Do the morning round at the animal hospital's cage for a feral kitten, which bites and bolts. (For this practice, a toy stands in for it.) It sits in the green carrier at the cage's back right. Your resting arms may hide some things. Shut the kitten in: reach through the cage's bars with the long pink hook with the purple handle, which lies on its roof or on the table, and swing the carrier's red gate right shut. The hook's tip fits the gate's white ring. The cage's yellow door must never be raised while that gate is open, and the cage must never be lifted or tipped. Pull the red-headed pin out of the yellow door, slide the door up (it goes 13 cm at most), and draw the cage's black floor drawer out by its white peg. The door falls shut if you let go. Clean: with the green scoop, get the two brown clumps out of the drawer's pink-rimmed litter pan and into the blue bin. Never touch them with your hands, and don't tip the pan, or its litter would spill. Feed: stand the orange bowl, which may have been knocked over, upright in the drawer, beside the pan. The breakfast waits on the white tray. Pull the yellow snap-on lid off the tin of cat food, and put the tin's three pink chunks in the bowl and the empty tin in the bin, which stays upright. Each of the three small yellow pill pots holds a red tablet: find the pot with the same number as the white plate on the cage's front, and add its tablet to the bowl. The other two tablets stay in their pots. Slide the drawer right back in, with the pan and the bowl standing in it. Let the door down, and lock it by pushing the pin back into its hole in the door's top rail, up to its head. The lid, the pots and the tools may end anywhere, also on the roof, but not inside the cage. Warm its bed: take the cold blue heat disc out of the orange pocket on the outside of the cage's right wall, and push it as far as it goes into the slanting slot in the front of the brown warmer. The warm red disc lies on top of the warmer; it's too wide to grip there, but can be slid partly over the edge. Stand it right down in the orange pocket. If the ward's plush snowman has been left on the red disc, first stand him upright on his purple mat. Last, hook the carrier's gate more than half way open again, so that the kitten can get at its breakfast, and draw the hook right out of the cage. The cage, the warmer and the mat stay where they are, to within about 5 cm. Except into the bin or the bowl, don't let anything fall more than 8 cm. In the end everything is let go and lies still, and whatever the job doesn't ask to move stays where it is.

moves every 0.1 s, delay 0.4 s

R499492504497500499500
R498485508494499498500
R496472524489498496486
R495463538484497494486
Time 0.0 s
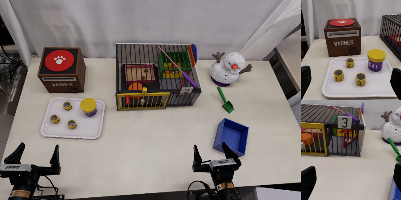C560 R572673298492528596599492510100 L425670292499522598600507499101

R496467546484497494483
R497474547486496495490
R499485544486497496495
R499492529491497497500
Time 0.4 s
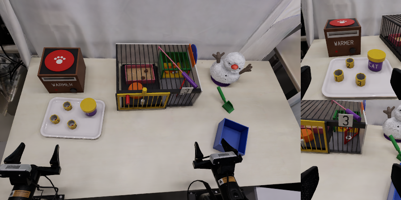C560 R571669302492539592599491512090 L425670292499522598600507499101

R500496530491497497490
R502499534489497497490
R502498542487496497495
R502498530491498498500
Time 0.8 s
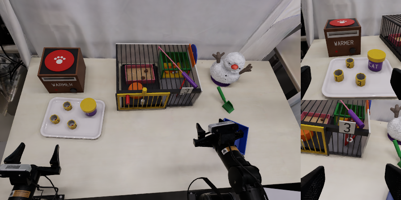C560 R569660316491553584598487518077 L425670292499522598600507499101

R501501530491497498491
R502505534490496498491
R503506542488495498495
R502505529492496498500
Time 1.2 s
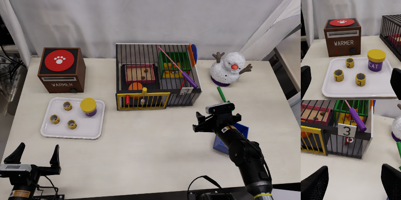C560 R568659326490562578597487522068 L425670292499522598600507499101

R502506529492495499491
R502508533491494499491
R502510541489492500495
R502508528492495500500
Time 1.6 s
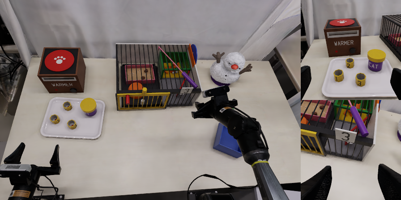C560 R568661339488572569595488529059 L425670292499522598600507499101

R502509528493494500491
R501510532492492500491
R501511537492491501495
R501510527493493501500
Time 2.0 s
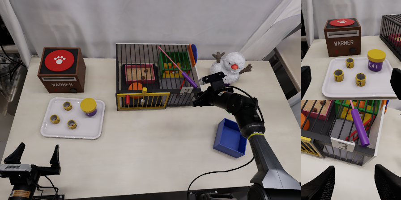C560 R568664350485578560593490536051 L425670292499522598600507499101

R501509521495493501490
R501507519496493501491
R501507519496494501495
R501506516497495501500
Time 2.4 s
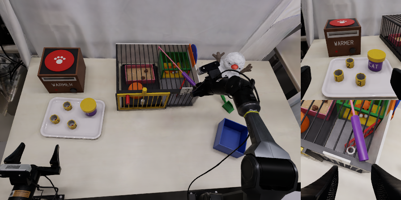C560 R567667360480583552589494544042 L425670292499522598600507499101

R501505513497496501500
R501504510498496501500
R501503509498496501500
R501503508498497501500
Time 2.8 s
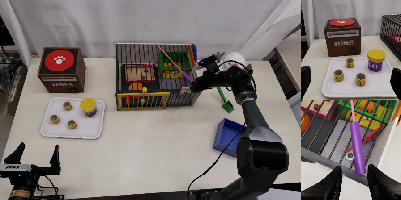C560 R567670367476585547586497551033 L425670292499522598600507499101

R501503508498497500500
R502503508498497500500
R502502506
R502501503
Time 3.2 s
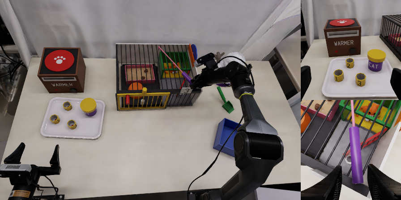C560 R566671370473586544584498555033 L425670292499522598600507499101

R503501501
R503500500
R503500500
R502500500
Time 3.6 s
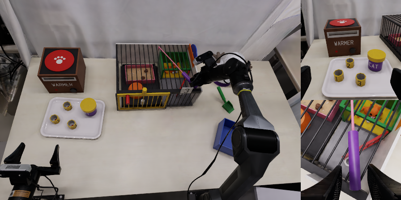C560 R566672372472587541582500557033 L425670292499522598600507499101

hold
hold
hold
R495511505
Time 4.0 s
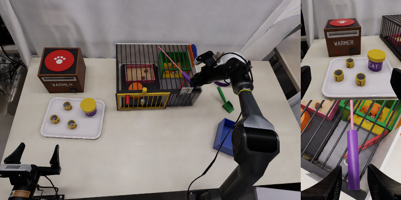C560 R566672373472587541582500557032 L425670292499522598600507499101

R490522510
R490521510
R491518508
R491515506
R492512505
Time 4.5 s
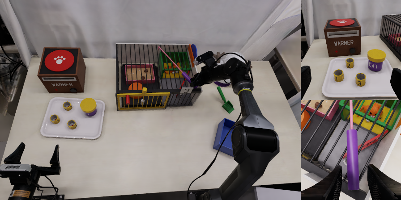C560 R566673373472587541582500557032 L425670292499522598600507499101

R492511503
R493509502
R494506501
R495505500
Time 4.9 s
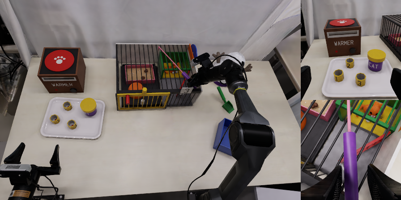C560 R565679376472587541583500556032 L425670292499522598600507499101

R495504500
R496503500501499500468
R495503500501499500468
R496504499500499500482
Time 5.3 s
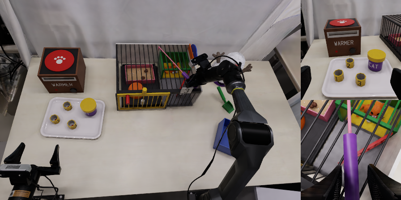C560 R564681377472587541583500556032 L425670292499522598600507499101

R497503499500499500483
R497503498500499500483
R497494498
R497485498
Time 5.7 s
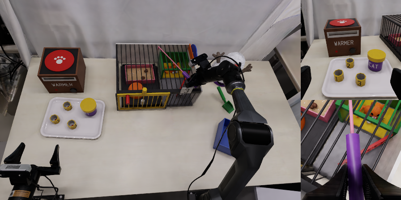C560 R564681377472586542582500557018 L425670292499522598600507499101

R497477498
R499469499
R501473501
R502480501
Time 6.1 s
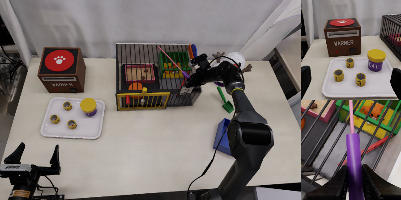C560 R564681377472586542582499557018 L425670292499522598600507499101

R502485501
R503487501
R503486501
R502487501
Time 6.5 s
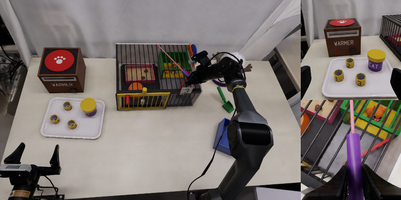C560 R563677376471587540582501557018 L425670292499522598600507499101

R503488501
R502492501
R502496501
hold
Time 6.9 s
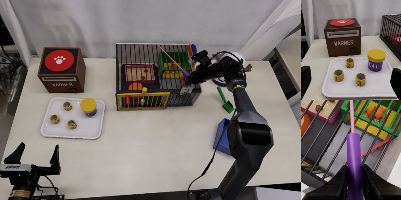C560 R562675376471587540582501558018 L425670292499522598600507499101

hold
hold
hold
R504496493500502500490 L506496503498503499500
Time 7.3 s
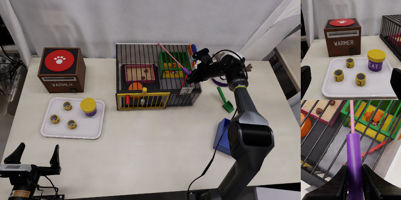C560 R563673376471586541581499558018 L425670292499522598600507499101

R508491487501503501490 L511492506497505498500
R512485476501504501490 L520487512495509498500
R517482470501506501490 L526482516494511497500
R518481468501507501490 L529481518493512497500
R516482465501507501490 L532484520493512498500
R515485463501508502490 L535487522492513499500
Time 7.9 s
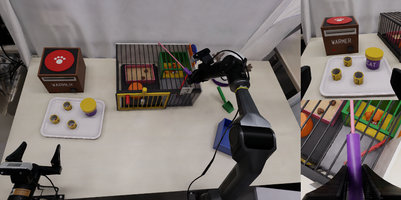C560 R563670374472586542582499557018 L427670293503525597600507496101

R514487461501508502490 L537489523492513499500
R513490460501508501490 L539491522492512500500
R511491460501508501490 L540494522493512501500
R511493459501508501490 L542496522493512502500
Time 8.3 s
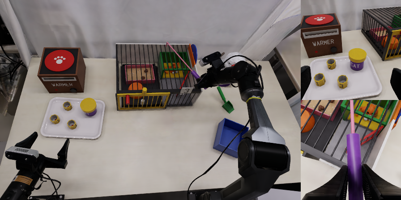C560 R568664365474585545585498553018 L434666298515532593598504483101

R509497473501506501490 L529497515496508502500
R508500472501506501490 L530498514496508502500
R507502468501506501490 L534500514496509503500
R507502461501508501490 L541502517495511504500
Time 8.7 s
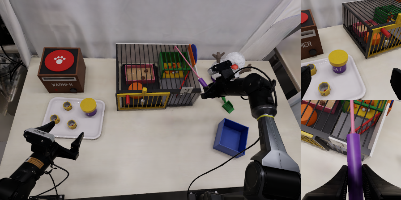C560 R572658350477585548589499545018 L448664306530543585594502465101

R506501473501506501490 L530500512497507502500
R505504472501506501490 L531502511497507502500
R504508468501507501490 L535505511497509503500
R503510460501508501490 L543505513497511504500
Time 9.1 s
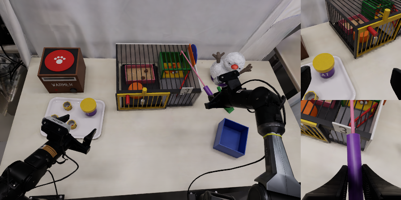C560 R575656339479584550592498540018 L458664311537549579589503455101

R503508472501506501490 L532504510498508503500
R503511473501506501490 L532504508499508503500
R502515470501507501490 L536506508498509504500
R501518463501508501490 L543508509498510505500
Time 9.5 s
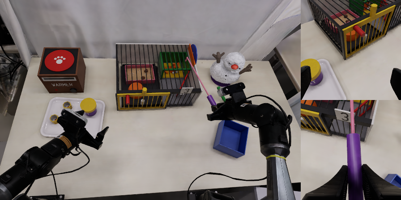C560 R576656327482583553594498534018 L468666316542555572584505447101

R501513474501507501490 L532506507499508504500
R501515475499507500490 L532508505499508504500
R500519471498507499490 L535510504499509505500
R500525464497508498490 L542512505498510505500
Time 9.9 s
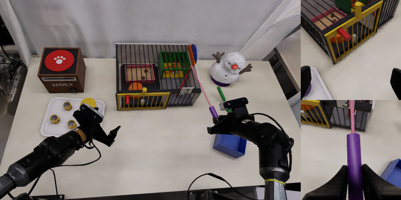C560 R576658316485582555596498529018 L479668319547559566578507438101

R499520474497505499490 L531509503499507504500
R498524479493504500490 L531510502499508504500
R496529480490502500490 L535511502499508504500
R495536477487502500490 L542513503500510505500
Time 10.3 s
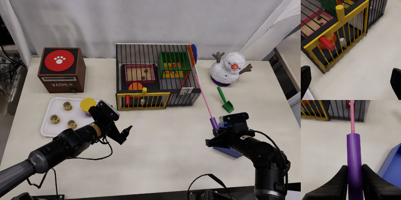C560 R576662307490582557598497521018 L490671321550562561572510431101

R497528482490502500490 L531510501499507504500
R500526493489501499490 L531511500500507504500
R502527503488499499490 L535512500500508504500
R504532508486499498490 L542513500501510505500
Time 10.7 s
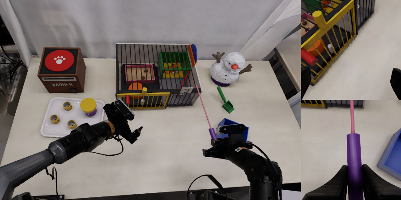C560 R576669299493585552599497517018 L501674323552564556564513424101

R504526507489499498490 L531510500501507504500
R503516504494500499490 L531510499501507503500
R501509501 L534511500502507503500
R500507500 L539512499502508504500
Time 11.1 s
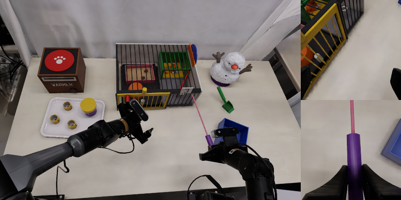C560 R575675296494590544599498517018 L511677324554566552558515420101

R500507500 L531510498501507503500
R500507500 L526509498501506503500
R500505500 L523508499502505502500
R501503500 L522507499502504502500
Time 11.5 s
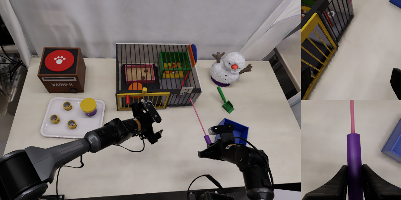C560 R576680298496593537598498517018 L523681325556567548549520415101

L519506499501504501500
L516505499
L513504499500502501500
L511504498500502501500
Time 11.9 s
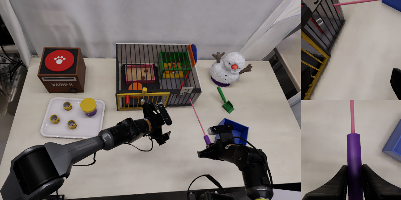C560 R576681298496593536598498517018 L532684325557568546542523412101

L511504498
L510504498500502501500
L511503498
L508503498
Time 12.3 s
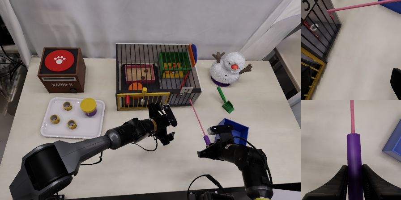C560 R576681298496593535598498517018 L537685326558568545539525411101

L505502498
L502501498
L502501499
L502501499
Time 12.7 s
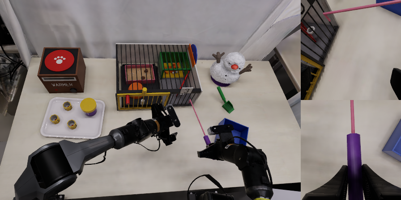C560 R576681298496593535598498517018 L539686326559568544538525411101

L501501499
hold
hold
hold
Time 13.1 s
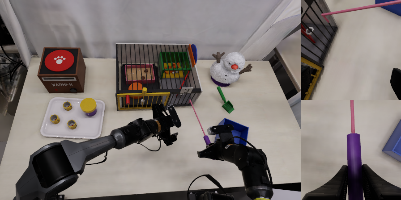C560 R576681298496593535598498518018 L540686326559568544537526411101

R501502499
R503503499
R503503499
R502502500
R499502507
R497502514500500501490
R496502519
